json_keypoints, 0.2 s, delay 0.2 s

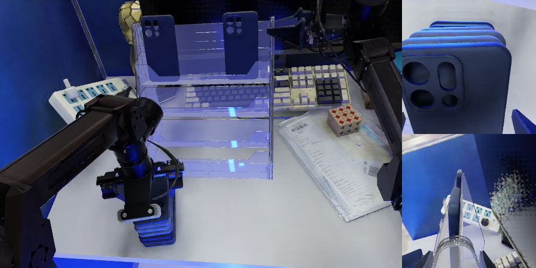R 577 -31 301, 6 100 4, 95 -4 -30, 41. L 288 229 108, -2 0 -100, -18 98 1, 87. Camera -121 2 766, 65 15 -74, 9 -99 -12
{"right": {"points": [570.4, -150.8, 295.7, 548.4, -29.8, 310.2, 606.6, -32.4, 291.8]}, "left": {"points": [289.8, 228.9, 228.2, 278.5, 282.0, 108.6, 297.5, 176.6, 108.0]}}

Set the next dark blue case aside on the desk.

{"right": {"points": [570.4, -150.8, 295.6, 555.7, -30.2, 307.8, 599.1, -32.1, 294.0]}, "left": {"points": [288.7, 229.1, 227.1, 280.9, 267.8, 107.2, 295.2, 190.8, 107.0]}}
